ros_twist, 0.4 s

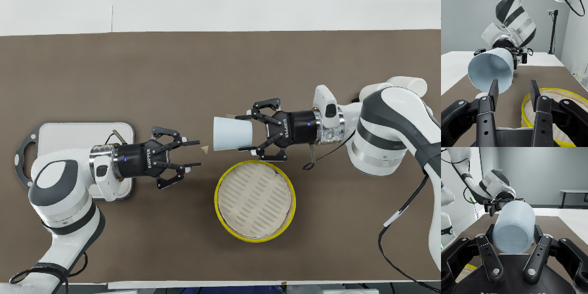R 549 -22 268, -9 100 1, 100 9 0, 67. L 506 74 270, 9 -100 0, -100 -9 0, 44. Camera 457 11 896, 10 1 -99, -2 -100 -2

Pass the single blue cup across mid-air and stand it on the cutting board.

right_twist: {linear: {x: -0.003, y: 0.002, z: 0.000}, angular: {x: 0.01, y: 0.00, z: 0.00}}
right_gripper: {position: 0.027}
left_twist: {linear: {x: 0.017, y: -0.091, z: 0.005}, angular: {x: 0.03, y: 0.02, z: -0.03}}
left_gripper: {position: 0.045}
